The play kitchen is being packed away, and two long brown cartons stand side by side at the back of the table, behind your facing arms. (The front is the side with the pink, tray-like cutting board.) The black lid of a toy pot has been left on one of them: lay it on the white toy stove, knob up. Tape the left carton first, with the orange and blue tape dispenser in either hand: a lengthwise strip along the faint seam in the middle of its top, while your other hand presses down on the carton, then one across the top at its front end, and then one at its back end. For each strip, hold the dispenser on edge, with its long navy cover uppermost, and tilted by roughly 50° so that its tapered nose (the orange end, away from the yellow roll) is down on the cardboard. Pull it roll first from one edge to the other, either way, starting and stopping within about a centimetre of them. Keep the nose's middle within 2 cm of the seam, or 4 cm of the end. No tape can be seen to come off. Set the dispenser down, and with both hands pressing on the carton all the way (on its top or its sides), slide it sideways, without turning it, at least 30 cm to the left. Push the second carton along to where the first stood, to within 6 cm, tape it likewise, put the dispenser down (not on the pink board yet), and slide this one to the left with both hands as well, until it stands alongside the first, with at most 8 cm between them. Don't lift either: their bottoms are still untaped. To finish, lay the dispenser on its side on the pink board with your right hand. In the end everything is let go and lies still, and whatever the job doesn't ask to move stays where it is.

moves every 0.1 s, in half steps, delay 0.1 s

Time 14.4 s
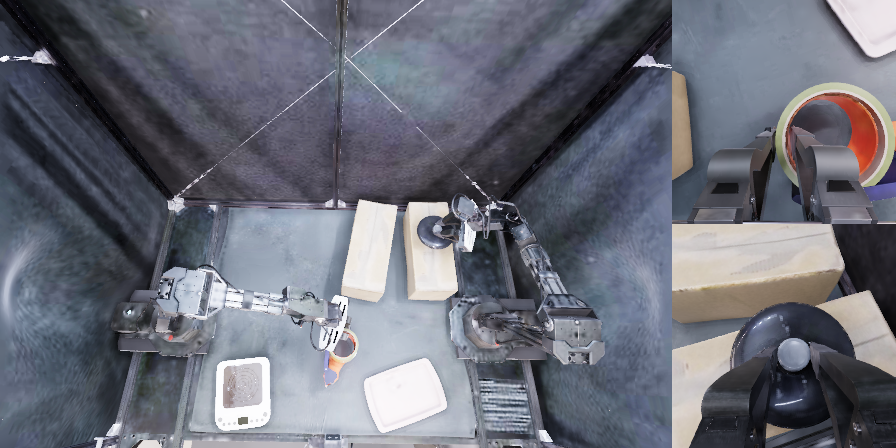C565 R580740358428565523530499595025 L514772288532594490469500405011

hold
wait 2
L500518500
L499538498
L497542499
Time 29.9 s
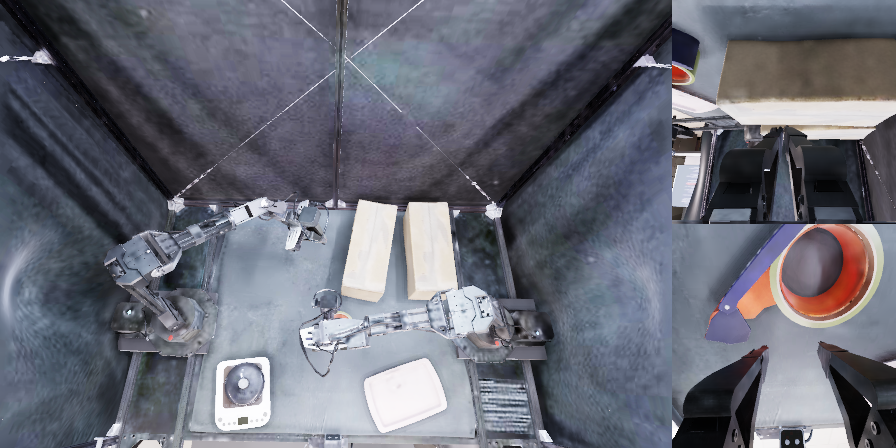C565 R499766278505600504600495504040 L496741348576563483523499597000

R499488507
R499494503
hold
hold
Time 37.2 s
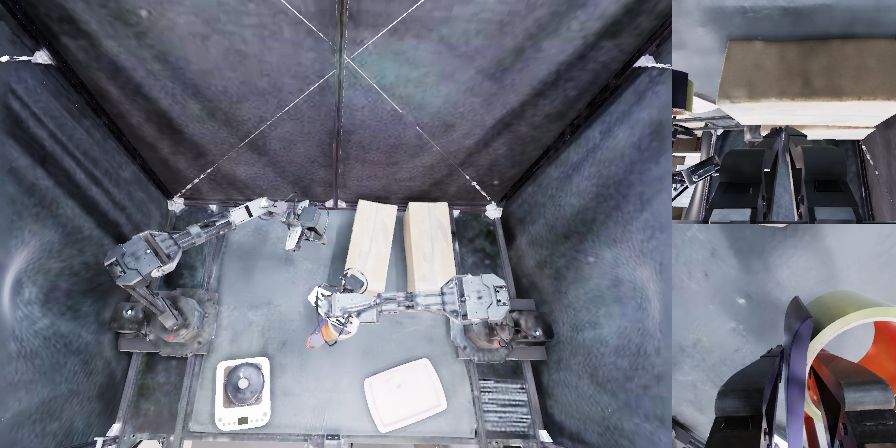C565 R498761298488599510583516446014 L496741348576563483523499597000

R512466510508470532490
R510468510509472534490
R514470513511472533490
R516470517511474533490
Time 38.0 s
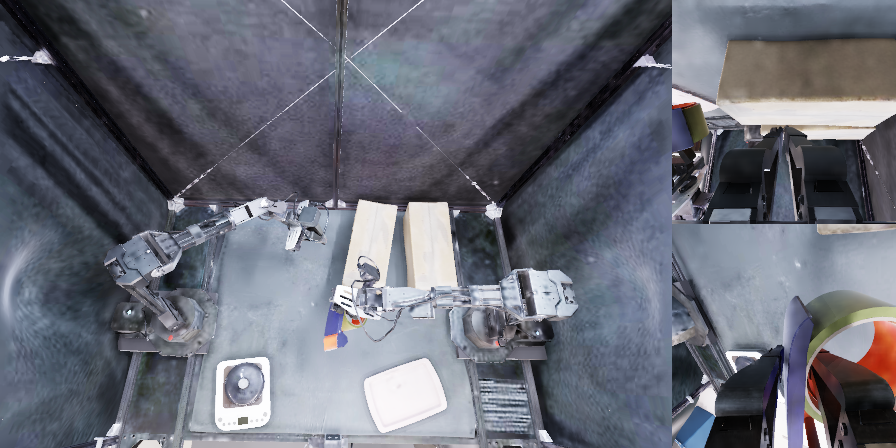C565 R502744300444582511580557482014 L496741348576563482523499597000

R511490517513486520490 L557510492498500492500
R512494518515488519490 L563510491498500488500
R512490518519486524490 L574510494499500485500
R509492518515490519490 L558508498500500487500
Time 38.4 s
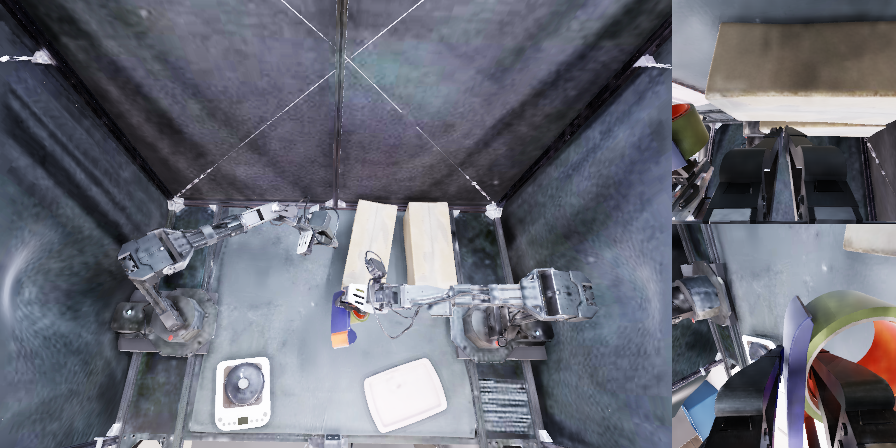C565 R504738301430570512571571496014 L507744346580558481523500597000

R510494519518490520490 L560516493501500488500
R514492522523488522490 L567522494498500488500
R509494518518490517490 L554518498500500491500
R510492519521490518490 L530520497
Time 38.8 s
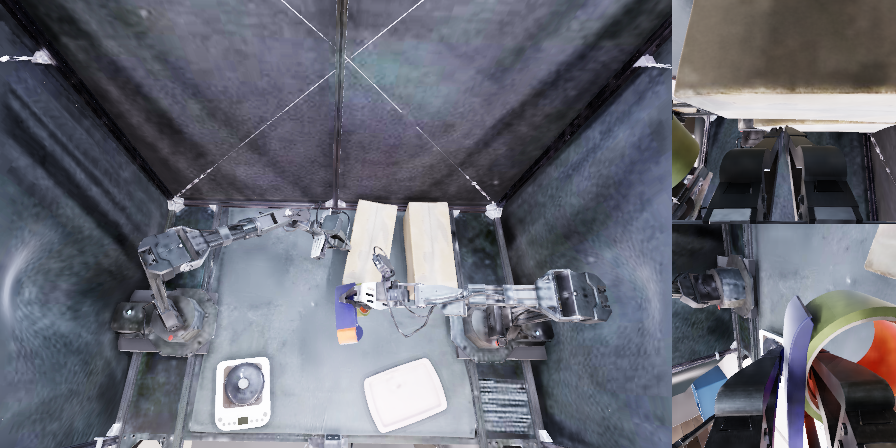C565 R507733304420558514559580509014 L517748344583553480523500597000

R516490521526490523490 L514526501
R519484526530490527490 L507528505
R521482530533492528490 L504530503
R521486530535494527490 L500530500
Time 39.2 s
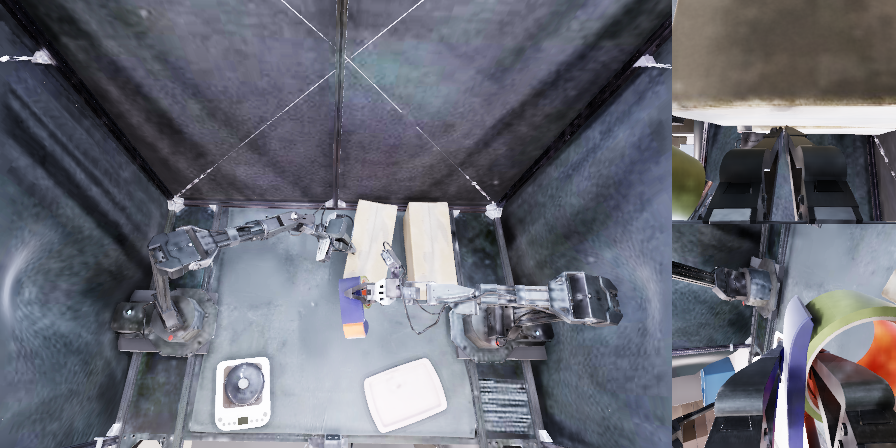C565 R510727306410541516544586528014 L519752344584551480524498597000

R521484532533498528490 L499526498
R523484535533502528490 L498522501
R523486535535502527490 L498518501
R523488540536504524490 L497516499
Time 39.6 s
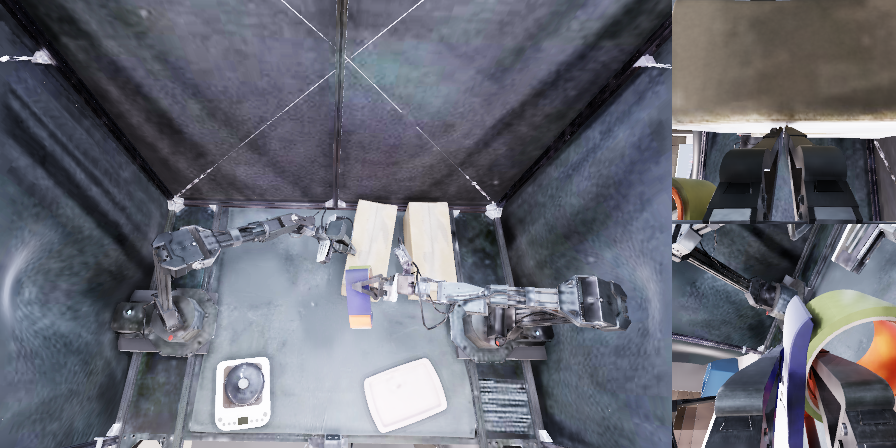C565 R515720311404518520526584547014 L519754344584550481523498597000

R523490540539506522490 L496516497
R526494540540508519490 L496518497
R528496544540512519490 L496518500
R529508550538516516490 L496516497
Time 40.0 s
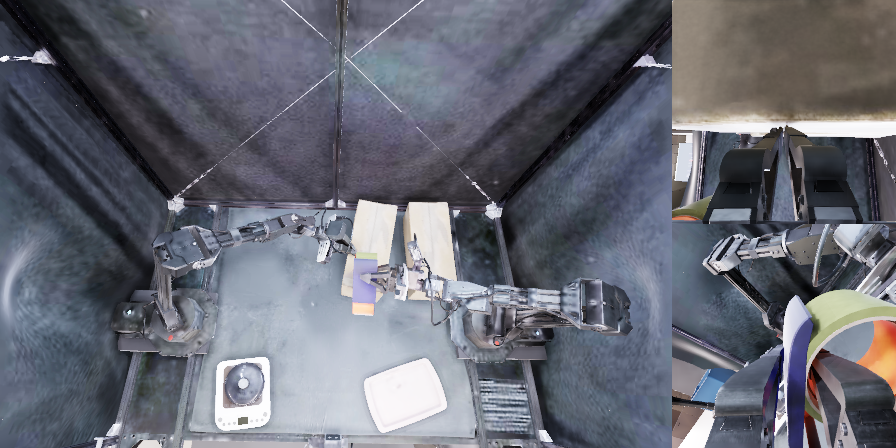C565 R519714316403497525515573566014 L519754344584550481523498597000

R528520553538518511490 L496514497
R516558551527516499490 L496514497
R506580545515512490490 L496514500
R498586535508510485490 L497512499
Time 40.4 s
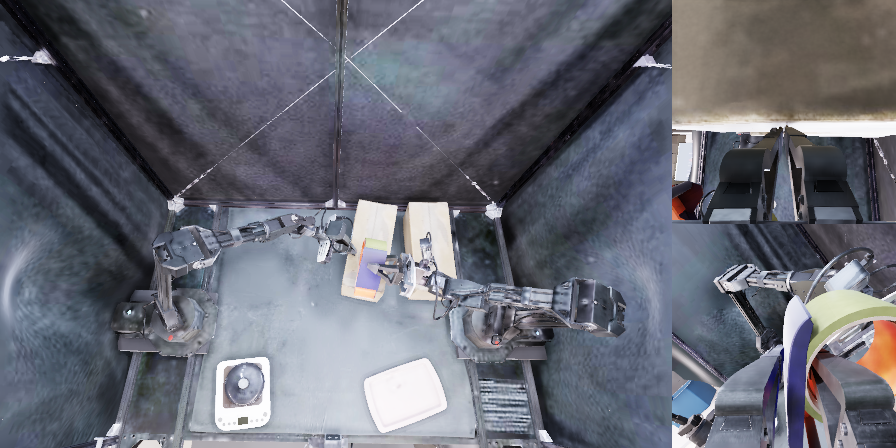C565 R523717324406486531516561578014 L519754344584550481523498597000

R497570524504506486490 L497512499
R500562516501504488490 L496512497
R502560512500504491490 L497512499
R500552509498504492490 L497512499
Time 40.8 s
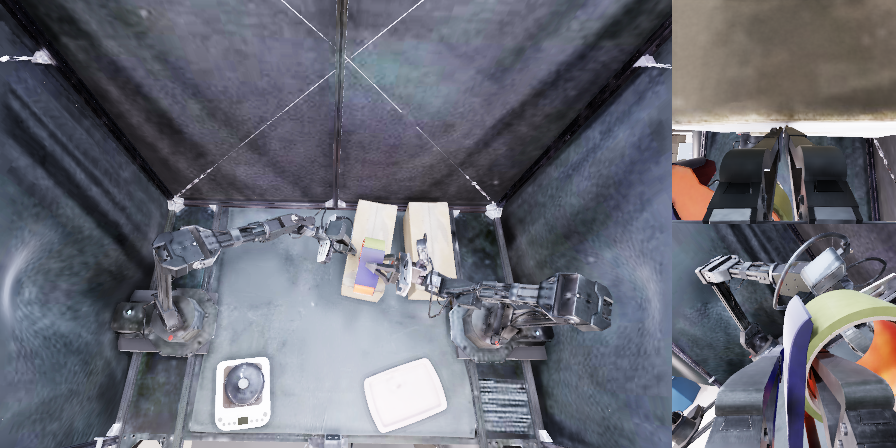C565 R523723326406488532520558579014 L519754344584550481523498597000

R500548509499504494490 L496514500
R502550508498502492490 L496514500
R501544506499502494490 L496510497
R501544506499502494490 L497510499
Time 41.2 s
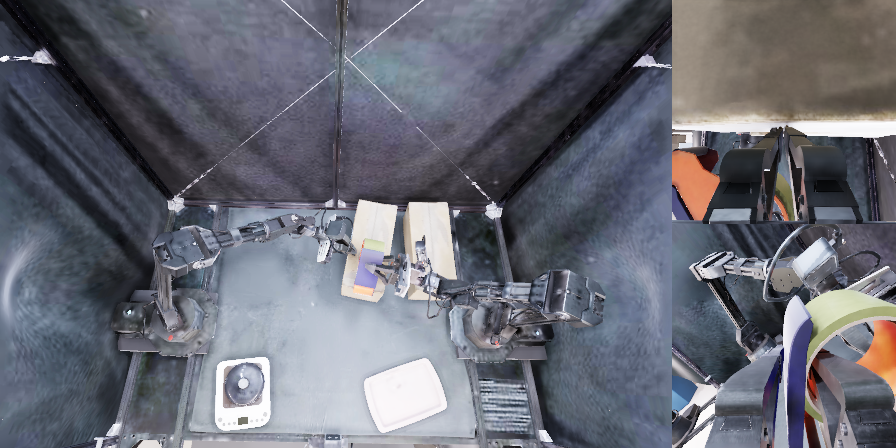C565 R523726326406488532520558579014 L519754344584550481523498597000

R501546506496502493490 L496512500
R502550508498502492490 L497512499
R501550506498502492490 L496514497
R504544507499502494490 L496514497
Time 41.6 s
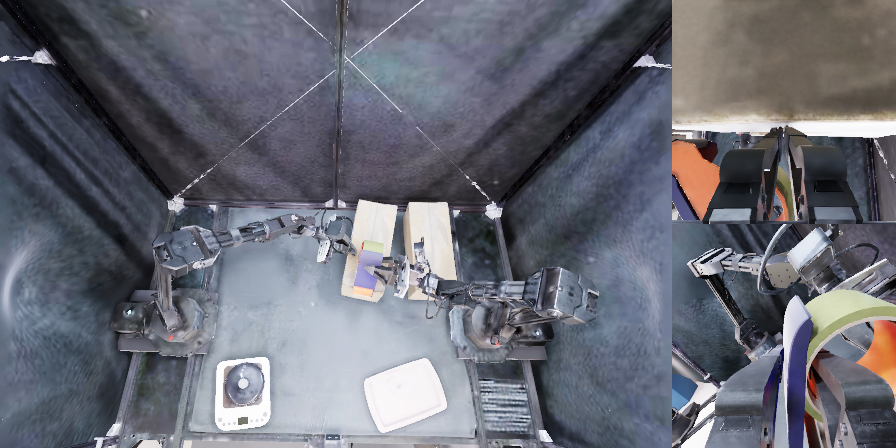C565 R522729326406488532520558579014 L519754344584550481523498597000

R504538507499504494490 L497512499
R504536507498504492490 L496512500
R503534505498502492490 L497512499
R503532505498502492490 L497512499
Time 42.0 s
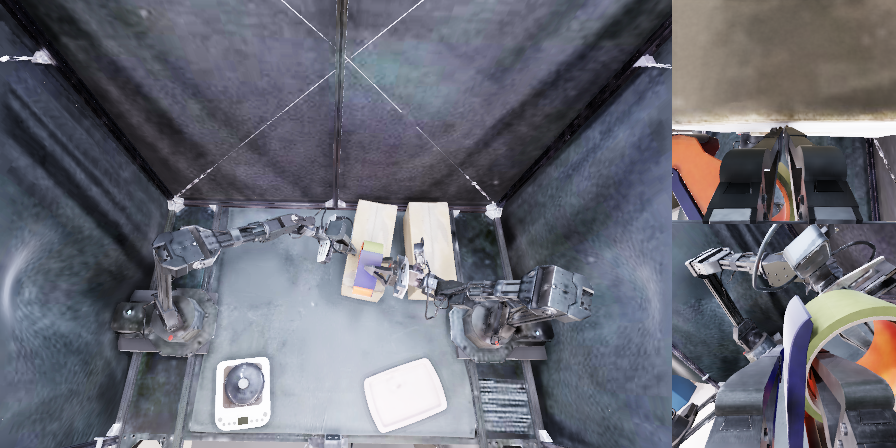C565 R523729326406488533520558579014 L519754344584550481523498597000

R504532507498502492490 L497512499
R502524504499502494490 L496514497
R502518504 L497510499
R504518503 L496512497
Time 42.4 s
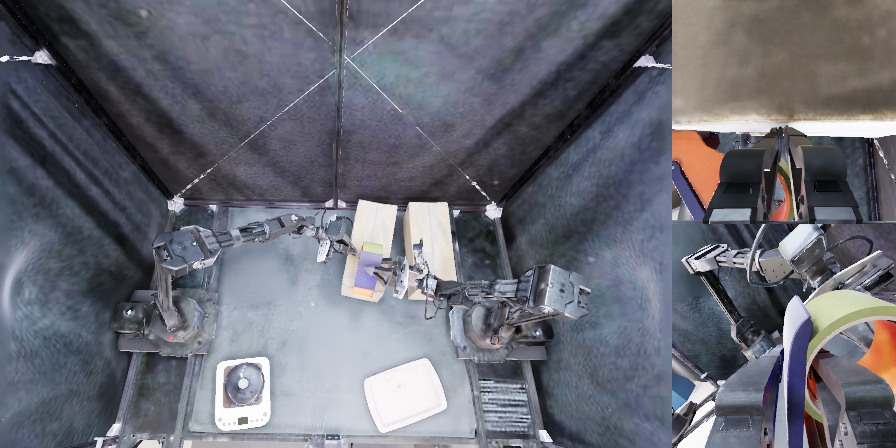C565 R523731326406488533521558579014 L519754344584550481523498597000

R503516501 L496512497
R501510502 L496512500
R501512502 L497512499
R502510499 L497514499
R503510501 L496514497
R501510502 L497510499
R501512502 L497512499
R503510501 L497512499
R501510502 L496514497
R501512502 L497512499
R503512501 L497512499
R503510501 L496514497
R501510502 L496512497
R502510499 L496514497
R502510499 L497512499
R503508510 L497512499
R505506522503500496490 L497512499
R510504540504500495490 L496512497
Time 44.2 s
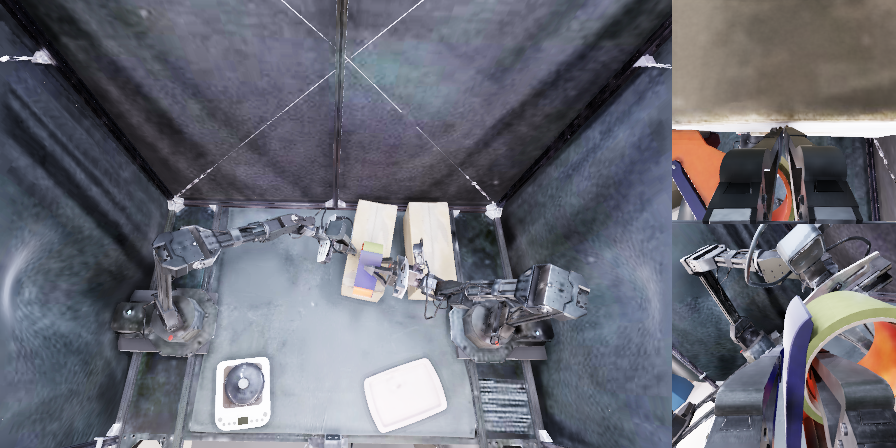C565 R523732327406489533521557579015 L519754344584550481523498597000

R514500556504502495490 L496512500
R517498575505504497490 L497510499
R518494588508504498490 L496514497
R518490593509504500490 L497512499
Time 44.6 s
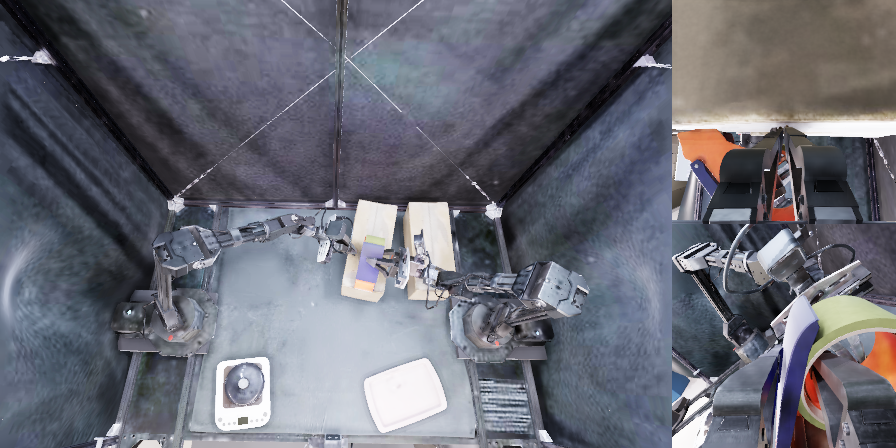C565 R525733336405491531521556580016 L519754344584550481523498597000

R519488594507504501490 L496512497
R518488593505502502490 L497510499
R518488593 L496512497
R513488566 L497512499
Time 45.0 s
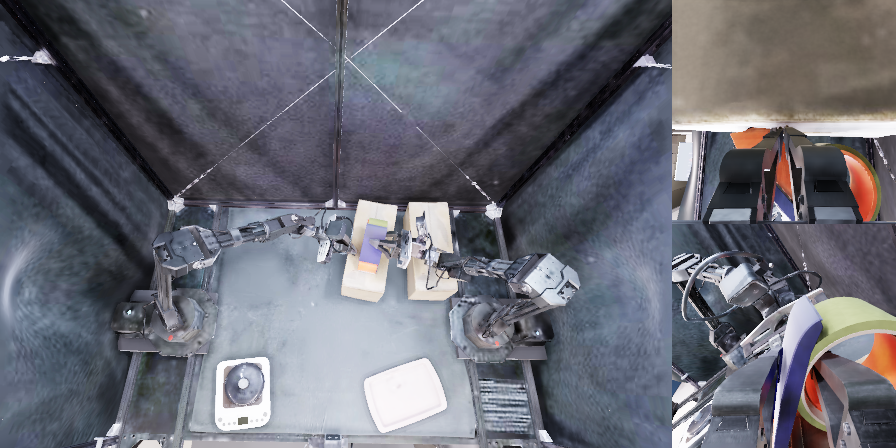C565 R528733351406491532522554581017 L519754344584550481523498597000

R513486566 L496512497
R512486573 L496514497
R514486565 L497512499
R517486570505504502490 L496514497
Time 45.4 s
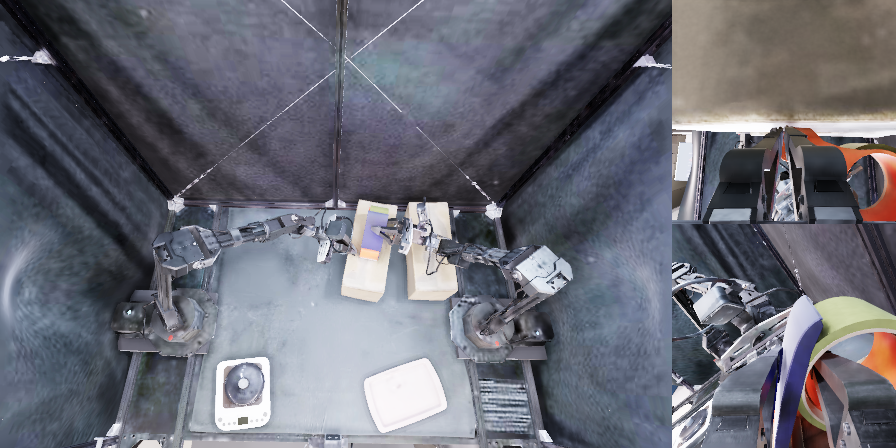C565 R530733361406491532522555581017 L519754344584550481523498597000

R516486576 L497510499
R514484565 L496512497
R517482570504504503490 L497512499
R516482576 L496514500
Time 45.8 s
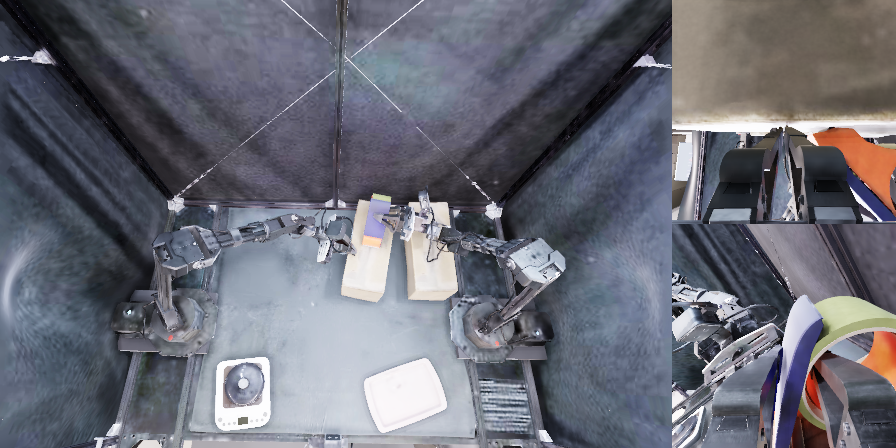C565 R532733370405491531522555581017 L519754344584550481523498597000

R516484564 L496514497
R519484569505504502490 L497512499
R518482576 L497512499
R516482564 L496514497
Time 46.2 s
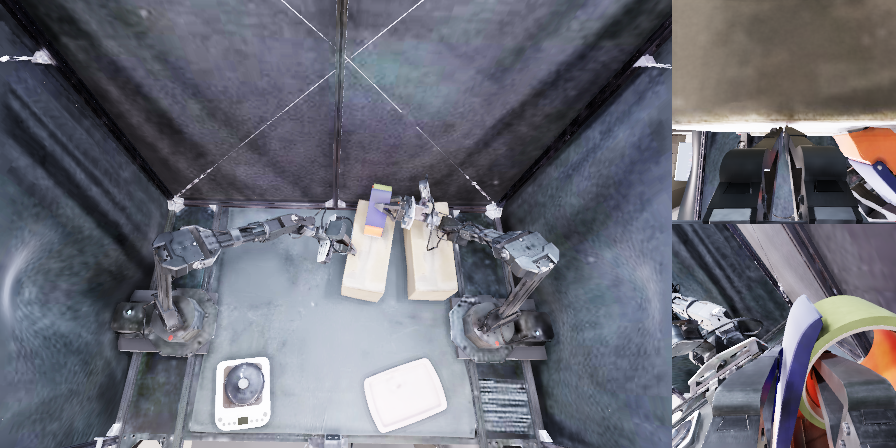C565 R533733379405491531521555581016 L519754344584550481523498597000

R522480570505504502490 L497512499
R519480578 L497512499
R518482563 L496512497
R521480568504504500490 L497512499
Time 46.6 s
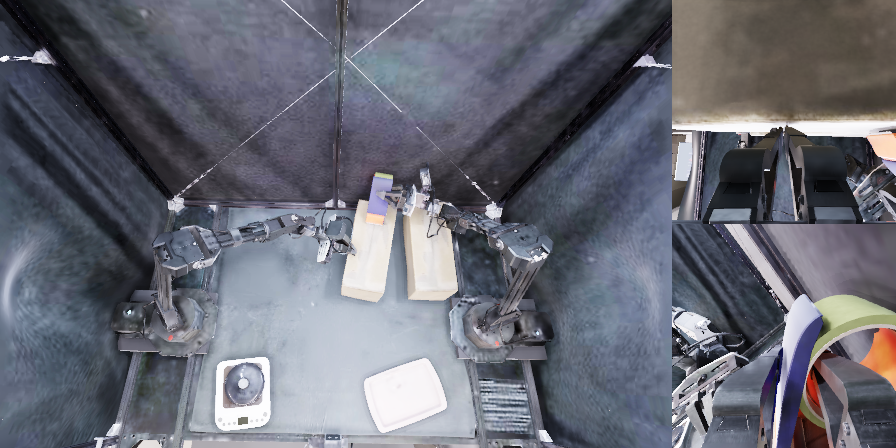C565 R536733390406490532521555581016 L519754344584550481523498597000

R521480577 L496512497
R522480566505504502490 L496512497
R521478561505504502490 L497512499
R520478562505504502490 L496512500
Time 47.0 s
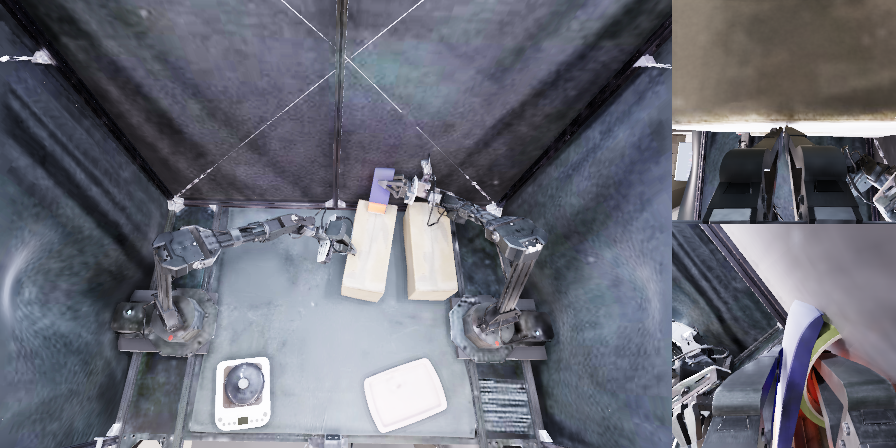C565 R537733399405491531521556580016 L519754344584550481523498597000

R519476560507504501490 L496512497
R518478551507504501490 L496514497
R513470534505504502490 L496514497
R507458517506502503490 L496514497
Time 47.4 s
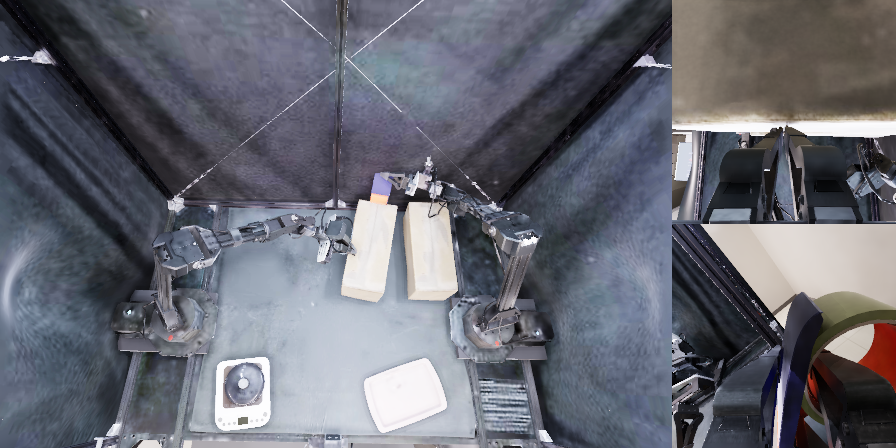C565 R540734407406492533523555580016 L519754344584550481523498597000

R502428508506500503490 L496512500
R501396506505500504490 L496510500
R500398504507500505490 L496514500
R502412504512502505490 L496514497
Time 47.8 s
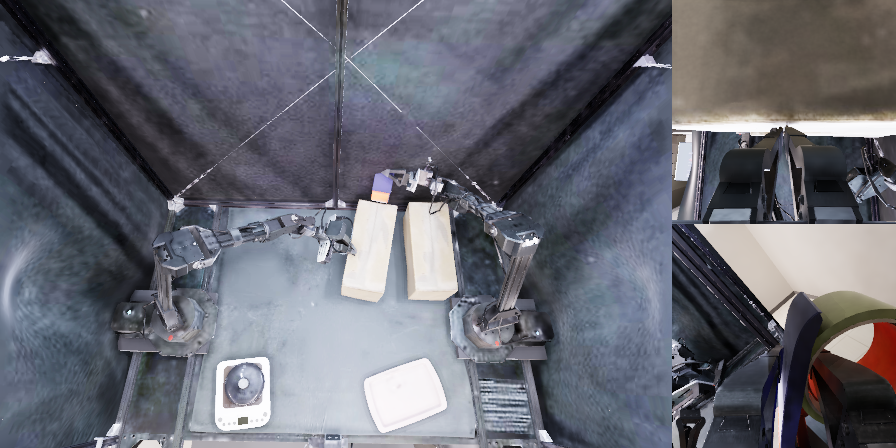C565 R540730408406494533524557579016 L519754344584550481523498597000

R502432499512500505490 L496514497
R502438499510500506490 L496514497
R502436499511500508490 L496512500
R502438499511500508490 L497512499
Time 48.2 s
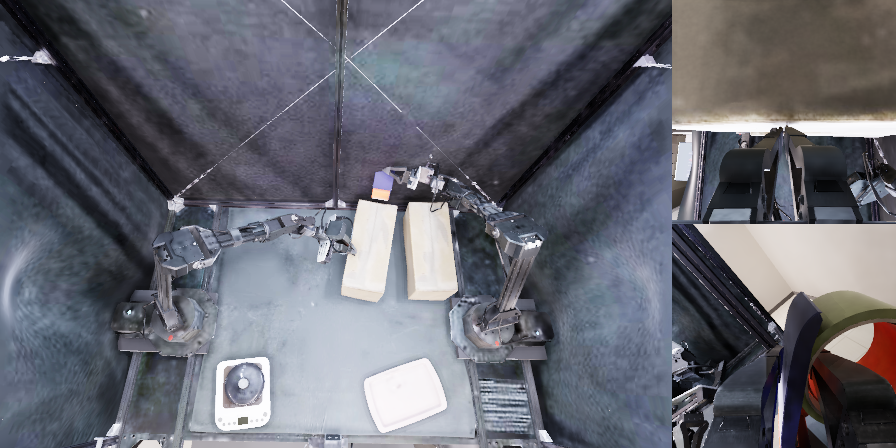C565 R540728408406494533524556579016 L519754344584550481523498597000

R502450499508500507490 L496514497
R500470500 L497512499
R501484502 L496514497
R501494502 L496514497
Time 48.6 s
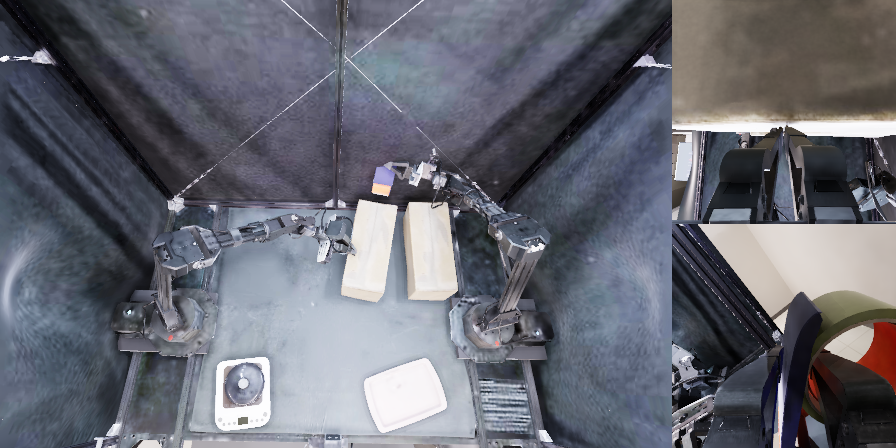C565 R540722409406490533523554581016 L519754344584550481523498597000

L497512499
L496514500
L497512499
L496514497
L497512499
R505490479493508490490 L496512497
R510478459486518482490 L497510499
